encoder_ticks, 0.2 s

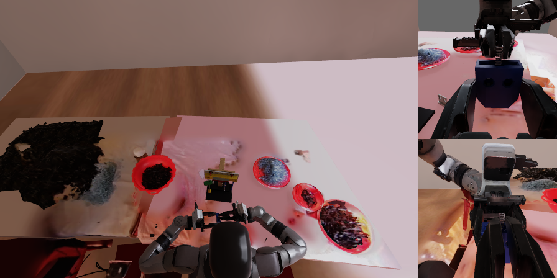R joints -35 -54 49 -12 57 -11 50, 186 17 188, -15 99 1, 99 15 0, 5. L joints -3 58 -24 -22 -47 -12 -47, 184 31 160, 14 -99 -1, -99 -14 1, 37. Camera -116 58 1077, 65 3 -76, 6 -100 1
1648,1435,2605,1907,2694,1920,2614,5,2017,2708,1775,1797,1515,1915,1508,37

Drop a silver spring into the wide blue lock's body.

1648,1432,2608,1905,2691,1923,2612,18,2015,2707,1775,1799,1514,1916,1505,25
